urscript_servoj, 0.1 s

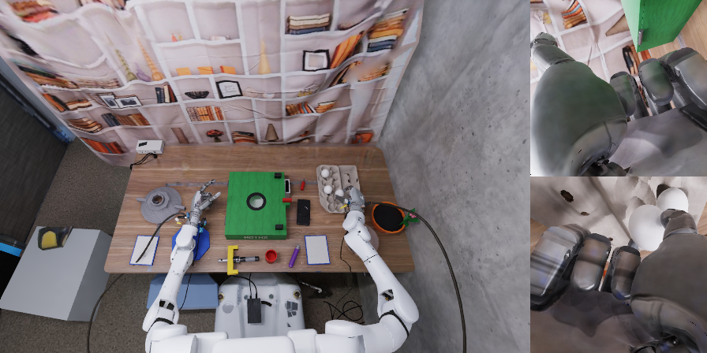R joints -45 -60 -24 -102 18 -45 -14, 638 -416 97, 40 32 -86, -55 83 5, 39, tips -52 -140 232, -50 -189 233, -19 -138 132, 1 -142 128, 18 -151 119. L joints 48 28 20 -74 -36 -15 -3, 646 193 146, 37 -93 2, 83 32 -46, 94, tips -91 113 220, -95 225 217, -42 139 132, -21 145 131, -2 149 119. Camera 58 -13 1304, 49 -2 -87, -1 -100 1
servoj([-0.7767, -1.0518, -0.4133, -1.7882, 0.3206, -0.7884, -0.2368]) # right
rq_move(148) # right
set_thumb([-0.052, -0.140, 0.232]) # right
set_index([-0.050, -0.189, 0.233]) # right
set_middle([-0.019, -0.138, 0.132]) # right
set_ring([0.001, -0.142, 0.128]) # right
set_little([0.018, -0.151, 0.119]) # right
servoj([0.8420, 0.4943, 0.3433, -1.2889, -0.6278, -0.2694, -0.0566]) # left
rq_move(0) # left
set_thumb([-0.091, 0.113, 0.220]) # left
set_index([-0.095, 0.225, 0.217]) # left
set_middle([-0.042, 0.139, 0.132]) # left
set_ring([-0.021, 0.145, 0.131]) # left
set_little([-0.002, 0.149, 0.119]) # left

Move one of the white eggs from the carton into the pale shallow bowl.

servoj([-0.8976, -1.1293, -0.2913, -1.8984, 0.4065, -0.8215, -0.2662]) # right
rq_move(172) # right
set_thumb([-0.052, -0.139, 0.232]) # right
